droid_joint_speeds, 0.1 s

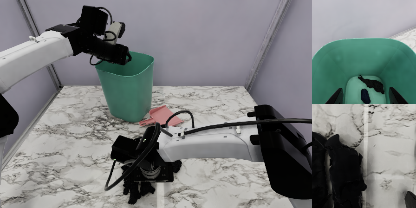R joints 72 129 100 -56 16 68, 190 6 18, 29 -2 -96, 2 -100 2, 88. L joints -27 122 126 -37 1 -1, 540 130 289, 75 -38 -55, -45 -89 0, 57. Camera -90 -1 568, 77 -1 -64, 0 -100 1

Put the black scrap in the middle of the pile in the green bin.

[0.00, -0.02, -0.02, 0.02, 0.00, 0.00, 0.06, 0.00, 0.00, 0.00, 0.00, 0.00, 0.00, 0.39]
